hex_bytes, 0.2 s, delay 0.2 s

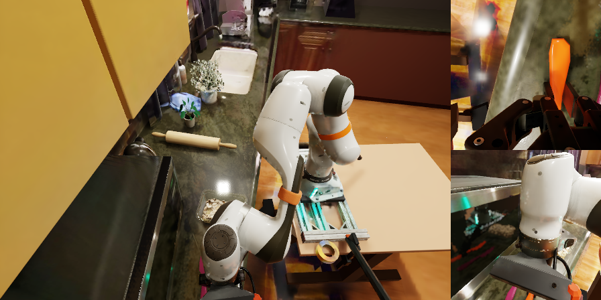R -10 823 202, 0 100 1, -100 0 -8, 18. Camera 841, 0 73 69, 100 0 0

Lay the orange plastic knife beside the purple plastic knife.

80780C80B7F77FE80DF33
